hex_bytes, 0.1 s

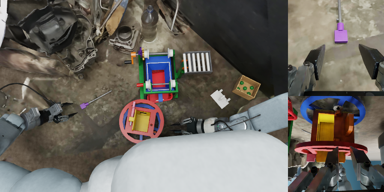R 122 1038 85, -83 56 3, 2 7 -100, 19. L -353 1145 189, 63 70 35, 49 0 -87, 52. Camera 1194, 0 98 22, 100 0 0

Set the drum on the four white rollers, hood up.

83083B81B80D7F582CD238037FD8008008008007C0
